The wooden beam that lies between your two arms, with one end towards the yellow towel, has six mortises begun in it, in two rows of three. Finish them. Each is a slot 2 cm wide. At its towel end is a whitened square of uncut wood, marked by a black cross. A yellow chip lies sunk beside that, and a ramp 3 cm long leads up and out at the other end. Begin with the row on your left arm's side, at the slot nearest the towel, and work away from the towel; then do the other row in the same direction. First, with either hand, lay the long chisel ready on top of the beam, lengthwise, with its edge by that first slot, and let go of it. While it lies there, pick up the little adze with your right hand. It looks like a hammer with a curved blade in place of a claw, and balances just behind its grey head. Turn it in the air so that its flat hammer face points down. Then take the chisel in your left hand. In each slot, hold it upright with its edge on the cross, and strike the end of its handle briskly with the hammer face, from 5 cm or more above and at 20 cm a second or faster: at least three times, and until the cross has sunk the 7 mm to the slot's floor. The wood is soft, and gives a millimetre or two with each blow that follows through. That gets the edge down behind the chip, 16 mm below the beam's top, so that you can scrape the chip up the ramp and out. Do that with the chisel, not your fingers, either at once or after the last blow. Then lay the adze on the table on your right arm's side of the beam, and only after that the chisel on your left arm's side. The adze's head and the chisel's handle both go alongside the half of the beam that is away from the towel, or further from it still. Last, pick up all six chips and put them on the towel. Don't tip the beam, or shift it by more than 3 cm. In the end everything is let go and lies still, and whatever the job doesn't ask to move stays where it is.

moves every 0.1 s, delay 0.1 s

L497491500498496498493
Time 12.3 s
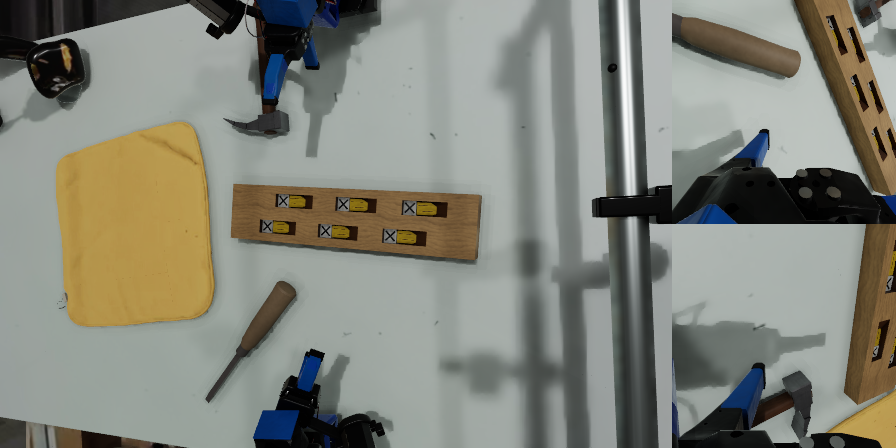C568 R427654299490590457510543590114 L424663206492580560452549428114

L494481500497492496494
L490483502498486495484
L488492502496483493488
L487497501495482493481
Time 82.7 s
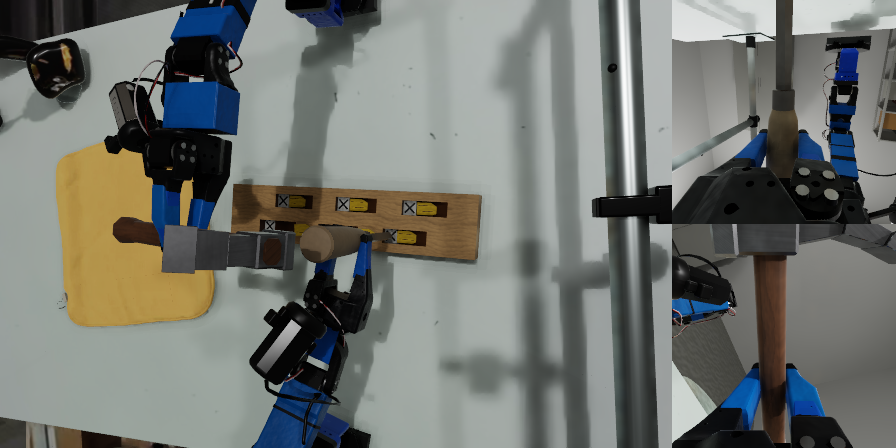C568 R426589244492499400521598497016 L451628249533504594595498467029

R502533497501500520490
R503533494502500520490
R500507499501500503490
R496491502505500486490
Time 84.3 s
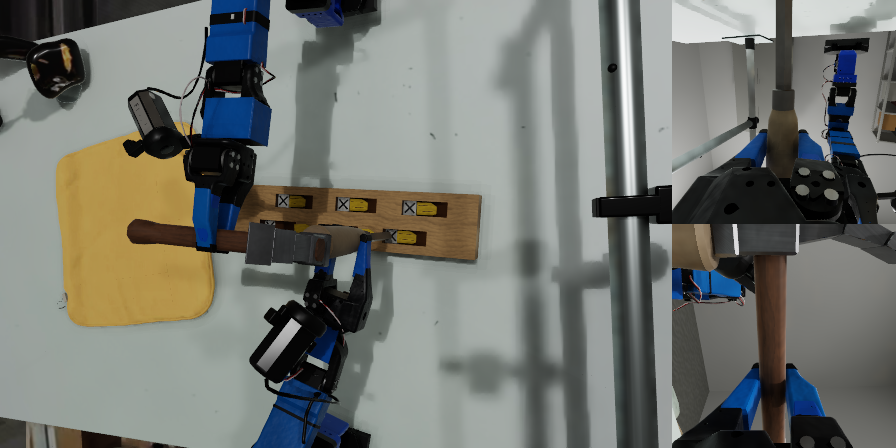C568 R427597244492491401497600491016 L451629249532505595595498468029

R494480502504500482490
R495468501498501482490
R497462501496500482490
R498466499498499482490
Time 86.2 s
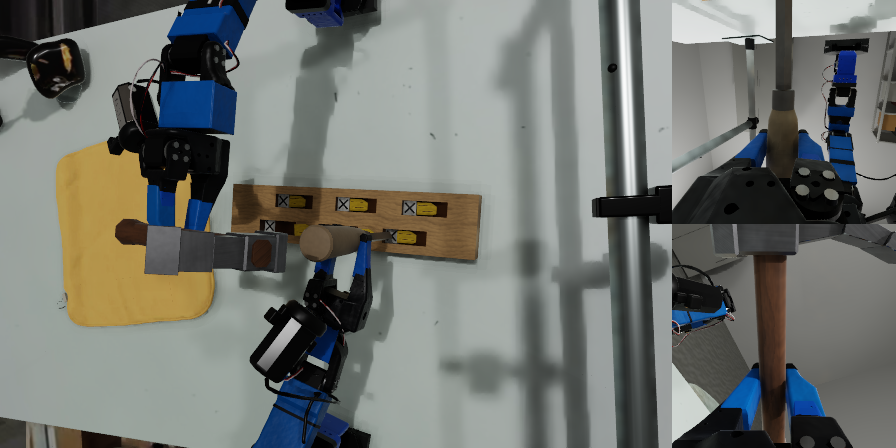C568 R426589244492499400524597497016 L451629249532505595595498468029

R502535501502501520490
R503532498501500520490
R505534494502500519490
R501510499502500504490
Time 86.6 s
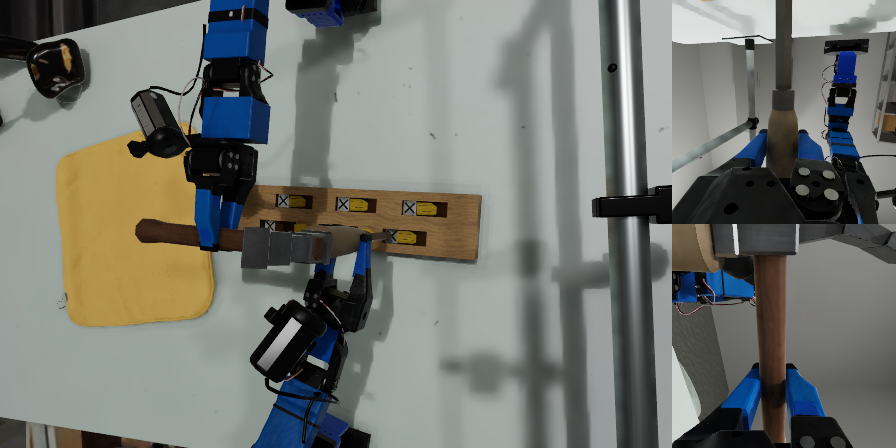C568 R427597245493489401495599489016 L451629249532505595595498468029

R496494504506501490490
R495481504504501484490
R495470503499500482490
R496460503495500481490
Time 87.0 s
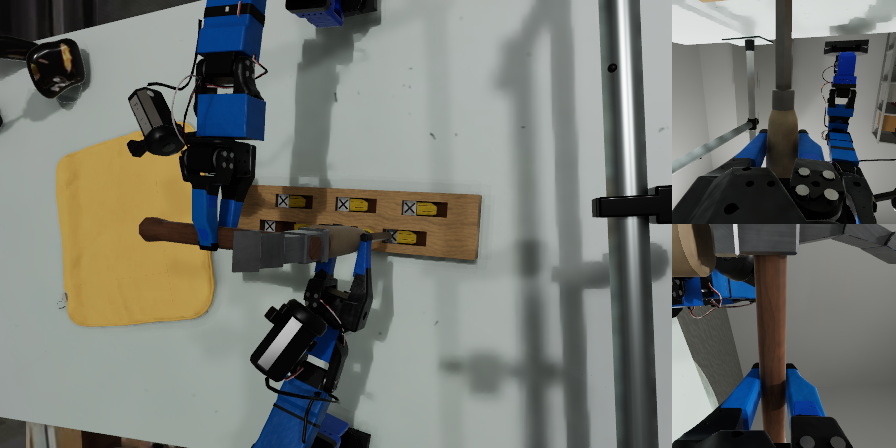C568 R426593245492500400516599499016 L451629249532505595595498468029

R498465501497500481490
R499495500499500498490
R499523500500501515490
R501539499504501520490
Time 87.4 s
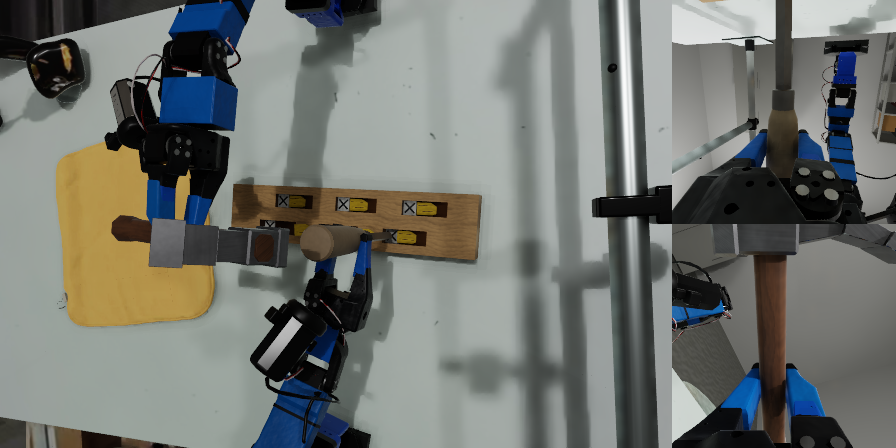C568 R426590245492498400521598496016 L451629249532505595595498468029

R502538499503501519490
R503531498500500519490
R505533495501499520490
R501512499503500503490
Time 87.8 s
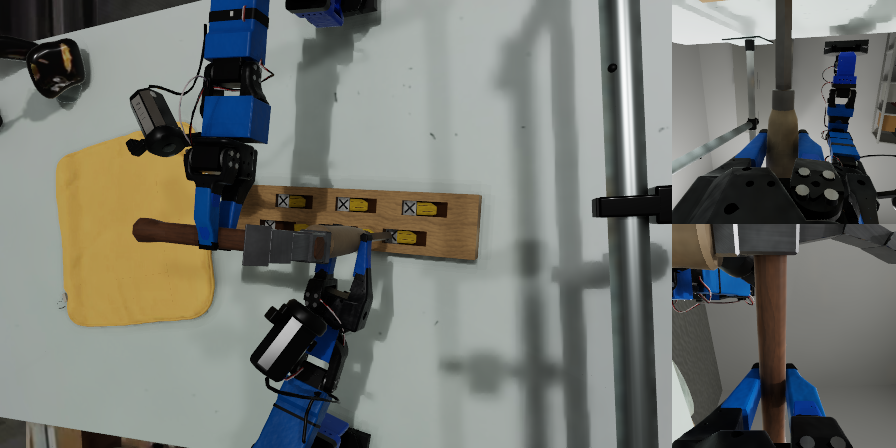C568 R427596245493486401492599486016 L451629249532505595595498468029

R496497503508500486490
R495483502505500482490
R496470502500500482490
R497460502496500481490
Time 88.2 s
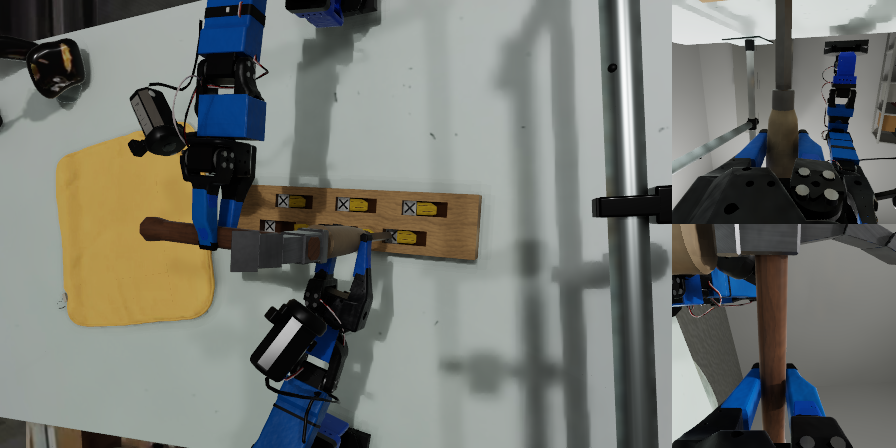C568 R426594245492501400516599500016 L451629249532505595595498468029

R498461501496500481490
R499479500498500490490
R499493501
R499502499
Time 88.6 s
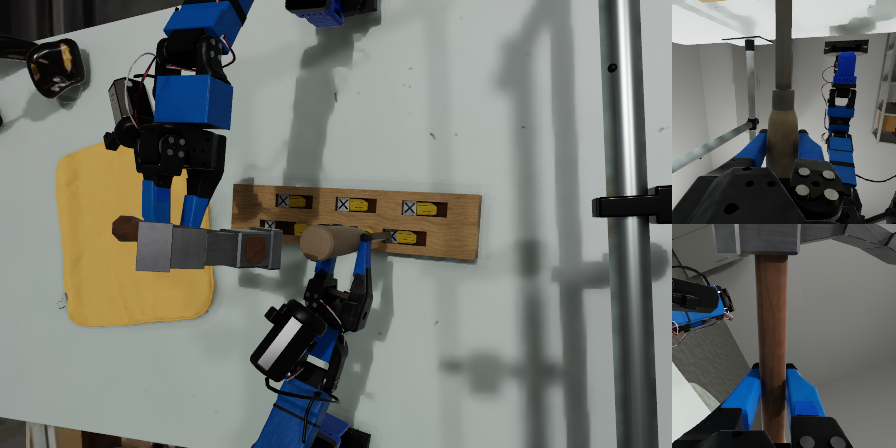C568 R426584245491498400532595495016 L451629249532505595595498468029

R499503499
R499502500
hold
hold
hold
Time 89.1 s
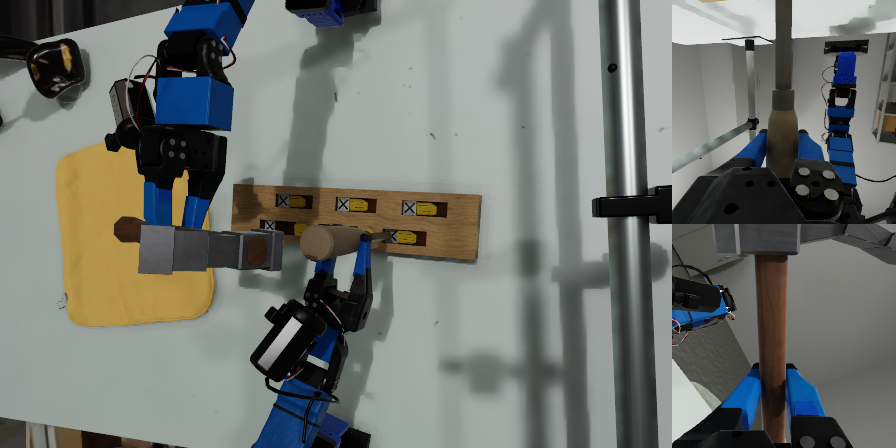C568 R426584245491499400532595496016 L451629249532505595595498468029

hold
hold
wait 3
R500512501500501508490 L500504500
R499526501501501517490 L500508500
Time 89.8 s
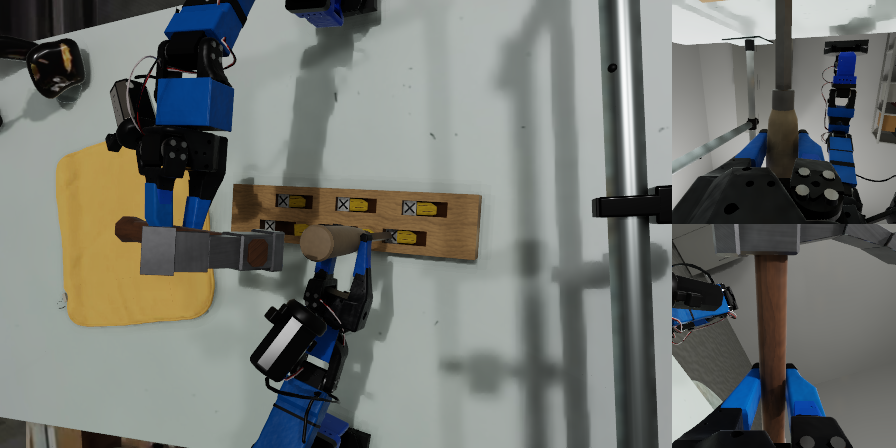C568 R425585245491498400530595496016 L451629249532505595595498468029

R501535499504501520490 L500507500
R503536498503500519490 L500506500
R505534495501499519490 L500506500
R507534492502499520490 L501506500
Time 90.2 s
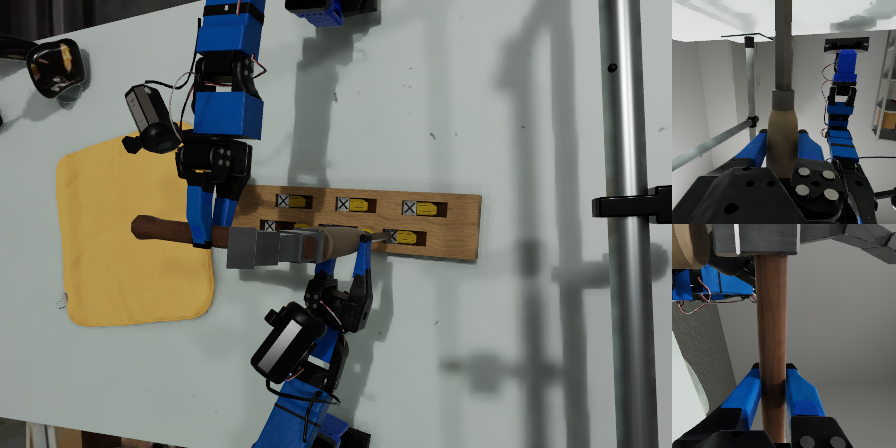C568 R426598245491495401499600495016 L451629249532503595595498468029

R503512497504499504490 L500506500
R498495502508500487490 L500506500
R497485501505500484490 L501505500
R498478501500500486490 L500505500
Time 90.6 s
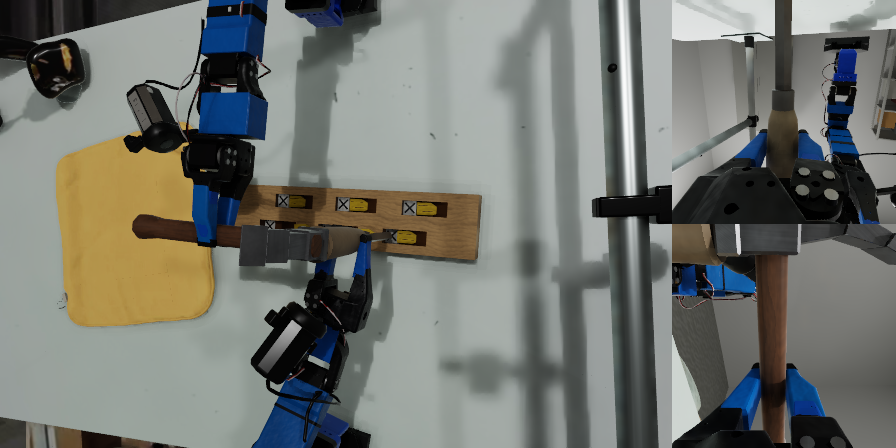C568 R426598245491501400506600500016 L451629249532503595595498468029

R498476501497500488490 L500505500
R499488499499500494490 L500504500
R500492498500500495490 L501503500
R500491498500499493490 L501502500
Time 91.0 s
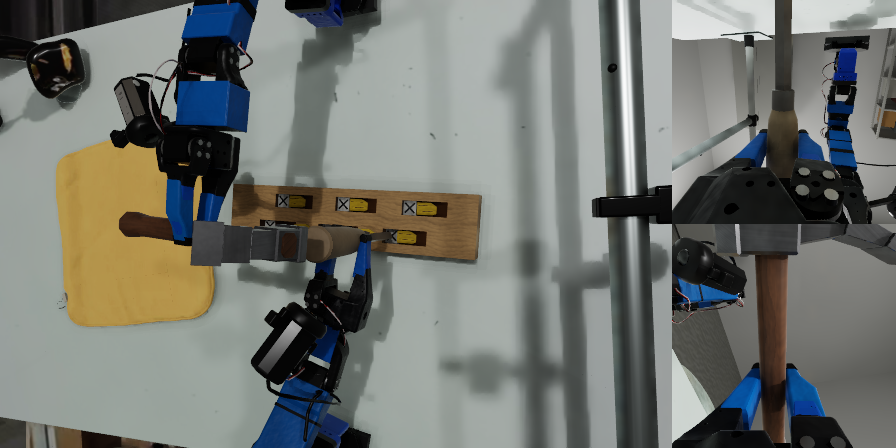C568 R425591246491499400518598498016 L451629249532502595595498468029

R500489499499500494490
R501491498500499495490 L500502500
R500493498501500495490
R500493499500500495490
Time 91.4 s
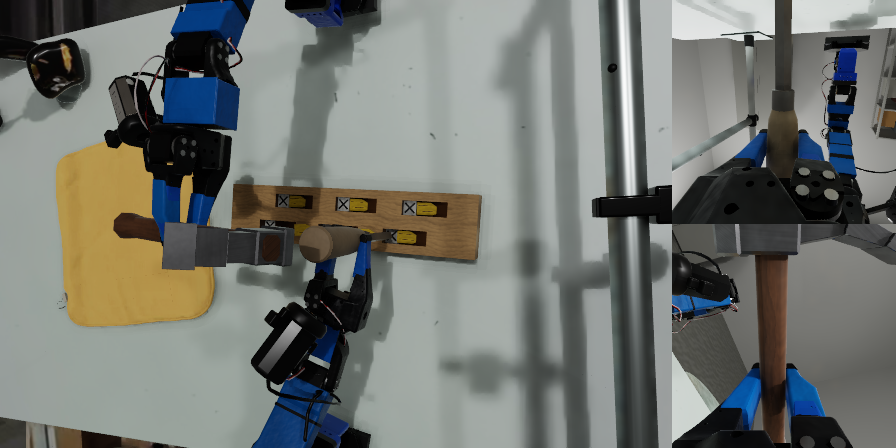C568 R425587246491499400525597496016 L451629249532502595595498468029

R501493499499499496490
R501494498500499496490
R501497498501499497490
R501499498
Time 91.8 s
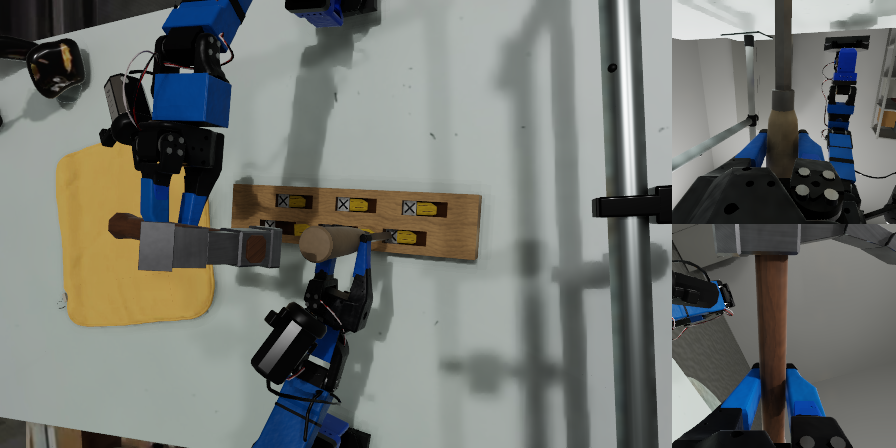C568 R425583246491498400530595496016 L451629249532502595595498468029

R501501498
R501502498
R501502498
R501502498
R501501499
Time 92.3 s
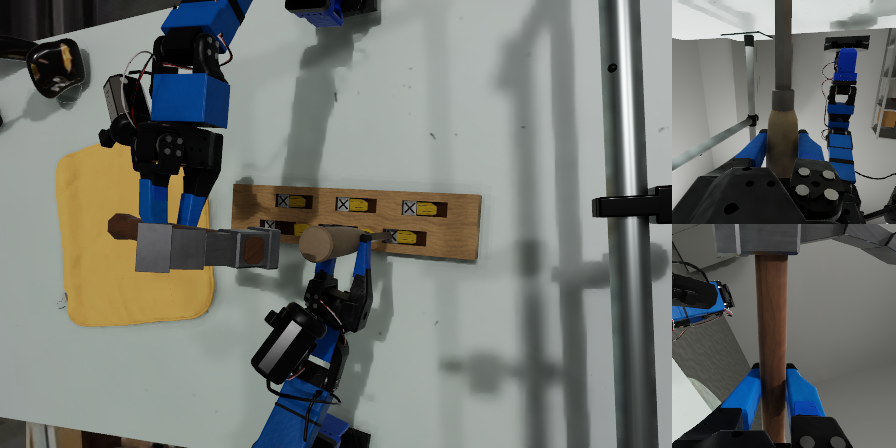C568 R425584245491499400530595496016 L451629249532502595595498468029

hold
hold
hold
hold
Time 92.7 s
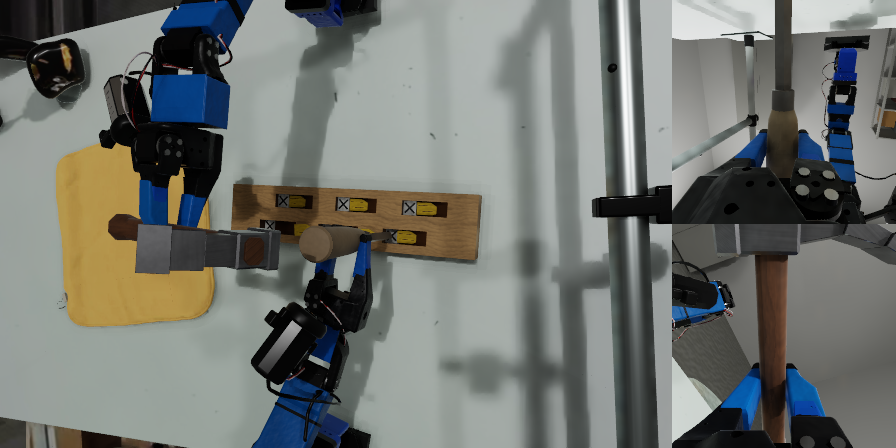C568 R425584245491499400531595496016 L451629249532502595595498468029

L504490499503501500490
L508481499506503499490
L507483499505503499490
L504486498505502499490
L504486498505502499490
